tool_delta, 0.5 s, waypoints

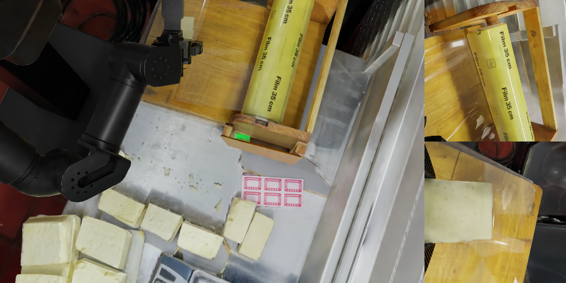R -86 1142 479, 2 87 50, 100 0 -4, 63. L -8 979 627, 62 59 -51, -62 -1 -78, 95. Camera 1235, 0 98 18, 100 0 0

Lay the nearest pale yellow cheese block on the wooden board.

R498500506500500500460
